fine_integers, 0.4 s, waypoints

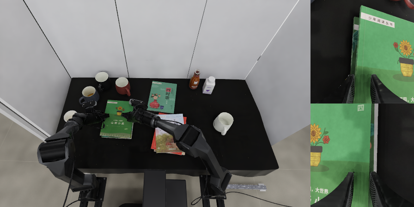R 355 121 44, 40 31 -86, -5 -93 -36, 19. L 365 279 49, 53 -31 -79, -3 -94 35, 20. Camera -117 3 970, 52 -2 -85, -2 -100 1
35505,12067,4385,-27299,1754,-5526,1862,36488,27889,4920,26781,1044,7778,1969

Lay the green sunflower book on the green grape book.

35969,13652,5563,-26426,1616,-5998,1791,35365,25932,3409,26359,425,7069,1862
